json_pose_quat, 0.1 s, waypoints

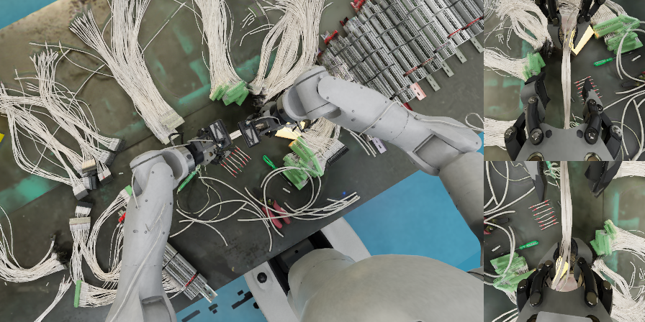R 475 -52 160, 18 55 -81, 98 -11 14, 19. L 486 33 170, 5 -80 -60, -98 7 -18, 61. Camera 345 65 921, 8 -5 -100, -53 -85 0
{"right": {"position": [0.475, -0.052, 0.160], "rotation": [0.147, -0.694, -0.652, -0.267], "gripper": 0.019}, "left": {"position": [0.486, 0.033, 0.170], "rotation": [0.268, 0.579, -0.682, 0.358], "gripper": 0.061}}

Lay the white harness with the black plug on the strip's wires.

{"right": {"position": [0.476, -0.051, 0.161], "rotation": [0.147, -0.696, -0.649, -0.269], "gripper": 0.000}, "left": {"position": [0.486, 0.031, 0.164], "rotation": [0.266, 0.584, -0.680, 0.355], "gripper": 0.060}}
